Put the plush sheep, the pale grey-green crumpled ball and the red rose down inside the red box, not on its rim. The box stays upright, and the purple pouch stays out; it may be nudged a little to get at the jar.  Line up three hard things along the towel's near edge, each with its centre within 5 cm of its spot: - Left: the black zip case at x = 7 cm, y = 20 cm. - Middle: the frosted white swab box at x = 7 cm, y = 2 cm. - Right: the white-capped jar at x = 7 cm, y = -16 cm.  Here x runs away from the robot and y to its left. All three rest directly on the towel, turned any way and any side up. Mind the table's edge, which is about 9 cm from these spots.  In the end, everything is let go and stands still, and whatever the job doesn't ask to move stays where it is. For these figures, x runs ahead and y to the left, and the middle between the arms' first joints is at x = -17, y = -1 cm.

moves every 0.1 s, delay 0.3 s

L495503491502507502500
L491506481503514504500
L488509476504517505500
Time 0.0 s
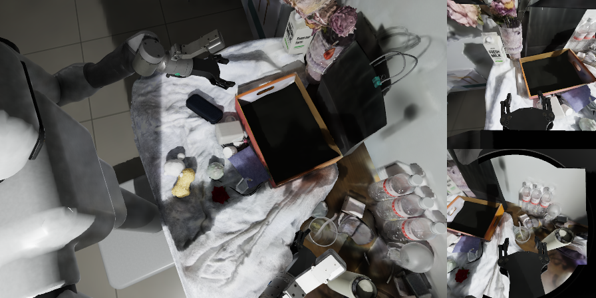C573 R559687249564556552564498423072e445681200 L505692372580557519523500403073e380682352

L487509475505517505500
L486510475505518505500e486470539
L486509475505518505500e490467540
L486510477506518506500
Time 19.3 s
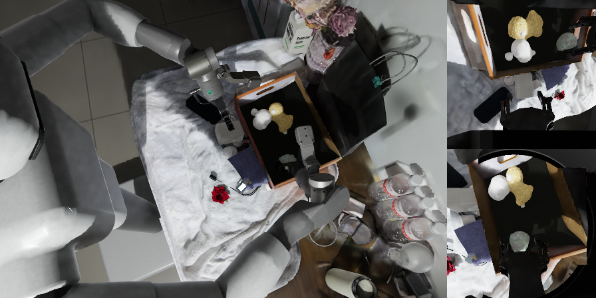C573 R553726312493585553599499514072e500652224 L503717343527594481530473408072e415650388

hold
hold
R501487496
R501473492
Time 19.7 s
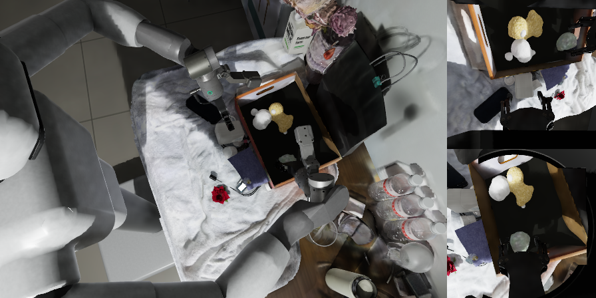C573 R552726312493585553599499514072e500651223 L503717343527594481530473408072e415650388

R496466488
R489466485501498500500
R481479484501497500500
R476492484500496500500
R472500484500496500500
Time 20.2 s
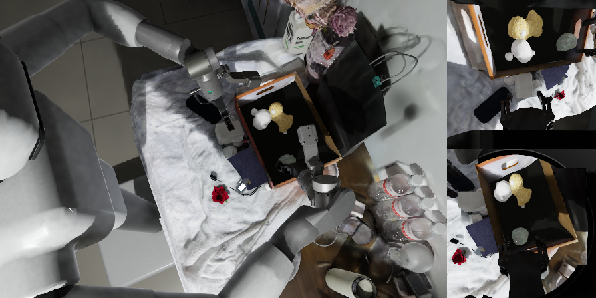C573 R551716308493585553599499514072e501649216 L503717343527594481530473408072e415650388

R472501485500496500500
R472501484500497501500
R473500485500497501500
R473501484500496500500e493495476
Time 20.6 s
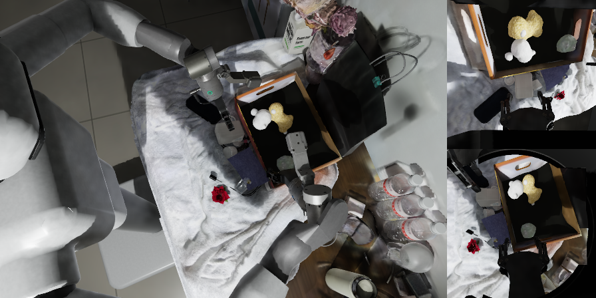C573 R542712302491584553598499519072e499649205 L503717343527594481530473408072e415650388

R472501485500496500500e492494477
R472502484499496500500
R472502485499496501500
R472503484500496501500
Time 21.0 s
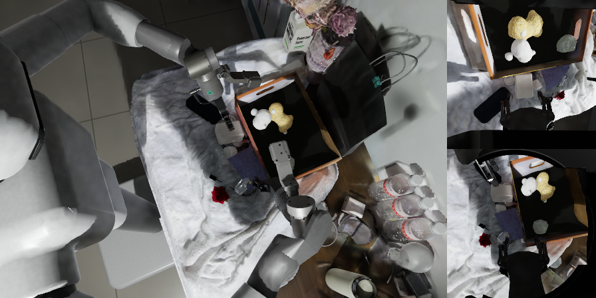C573 R532711296488584553597499524072e495648195 L503717343527594481530473408072e415650388

R473504484500497500500
R473506485500497500500
R472507486500496501500
R473508485500496501500
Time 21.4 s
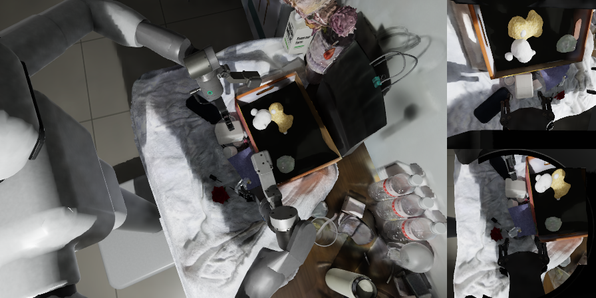C573 R521712289485585551596499529072e491647187 L503717343527594481530473408072e415650388

R475509486500496500500
R483507491
R485507492
R485507492500498500500
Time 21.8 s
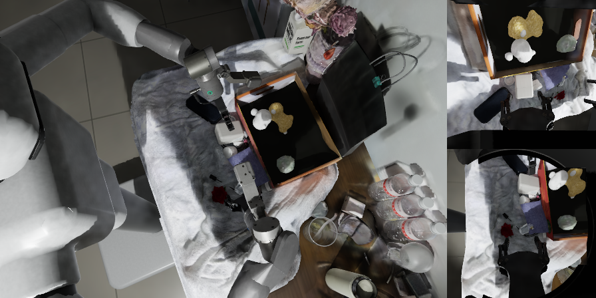C573 R511715284483584551594499534072e487645180 L503717343527594481530473408072e415650388

R487505494
R490505495
R491505495500499501500
R490505495
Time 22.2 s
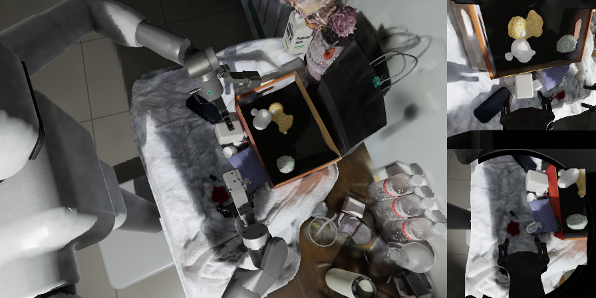C573 R506717281481584550593499536072e484644177 L503717343527594481530473408072e415650388

R493503497
R494503498500498500500
R494503498
R493504496
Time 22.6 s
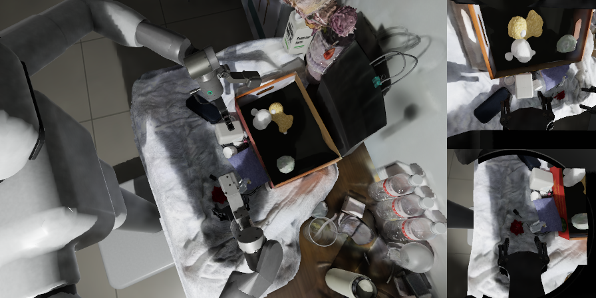C573 R503719279481584550593499537072e483644175 L503717343527594481530473408072e415650388

R493504496
R493503497
R495501499
R497501500
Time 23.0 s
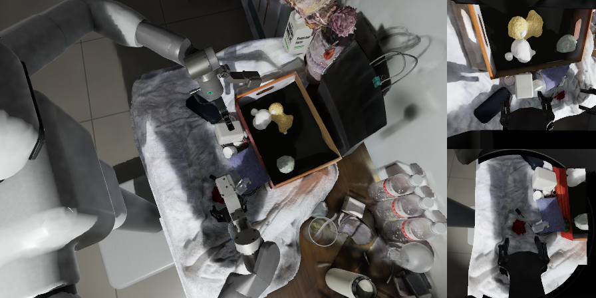C573 R501720278480584550592499538072e483643174 L503717343527594481530473408072e415650388

hold
hold
hold
hold
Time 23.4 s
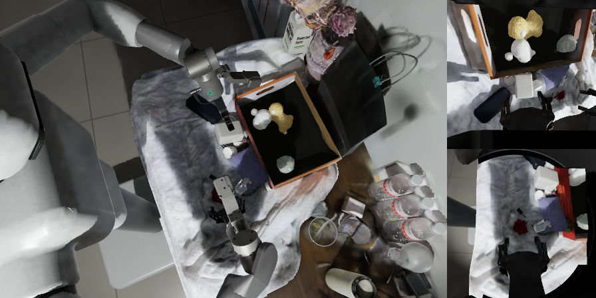C573 R500720277480584550592499539072e482643174 L503717343527594481530473408072e415650388

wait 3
R498509505 L502510497501500499500
R495518509499499500500 L504520495
R493523512 L503528491500501500500
R494524513 L504529492500501499500
R494523512 L503526493
R494521511 L502522495
R495516509 L504518496
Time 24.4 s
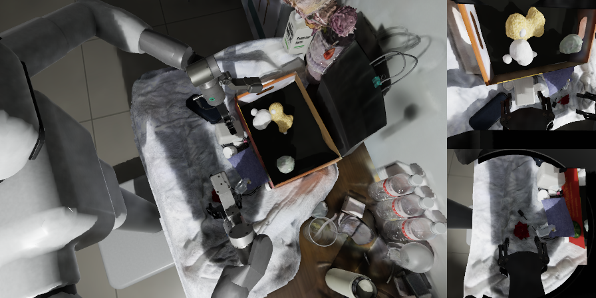C573 R498727281480585549592499540072e483648178 L506724342530594483528474408072e416652386

R496513507 L504517496
R499507504500500500460 L501512497500499501460
R500504502500500500460 L499507498500499501460
R501501500500500500460 L499503498500500500460
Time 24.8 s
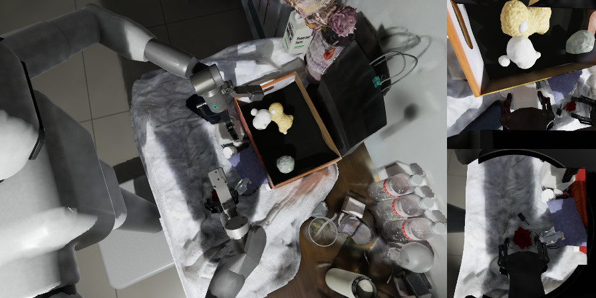C573 R496735285479585549592500539072e483652182 L508732341530594482528474408072e417656383

R500501500500500500460 L499503499500500500460
R500500500500500500465 L498503499500500501460
R500500500500500500465 L498502499
R502491501500500500465 L496492496
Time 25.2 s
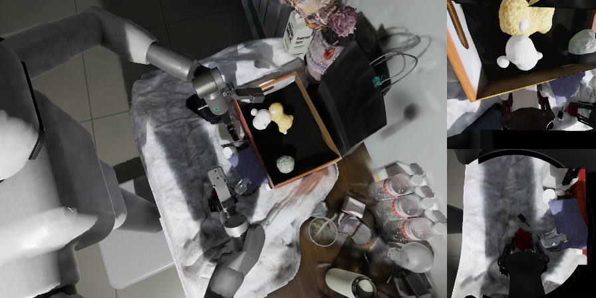C573 R496736286479585549592500539036e483654183 L508733340530594483528474408064e418656382

R503481502 L494483494
R510470506 L495478494
R514465509 L496476494
R515470510 L495478493e495499503
